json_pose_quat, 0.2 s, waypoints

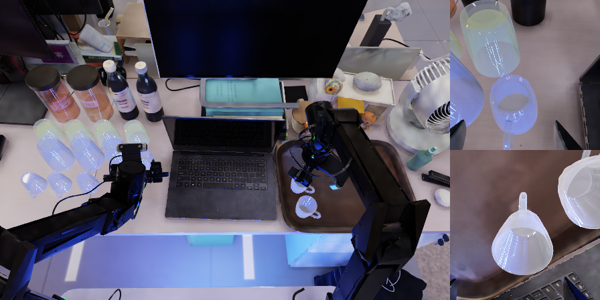R 372 -273 102, 3 1 -100, -80 61 -2, 74. L 407 191 76, 84 5 -54, 6 -100 -1, 63. Camera -4 -29 847, 51 -3 -86, -1 -100 2
{"right": {"position": [0.372, -0.273, 0.102], "rotation": [0.015, -0.444, 0.896, -0.002], "gripper": 0.074}, "left": {"position": [0.407, 0.191, 0.076], "rotation": [0.018, -0.877, -0.023, -0.479], "gripper": 0.063}}

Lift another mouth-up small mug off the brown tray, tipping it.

{"right": {"position": [0.363, -0.276, 0.099], "rotation": [-0.008, -0.439, 0.899, 0.005]}, "left": {"position": [0.404, 0.192, 0.075], "rotation": [0.019, -0.880, -0.027, -0.474], "gripper": 0.064}}
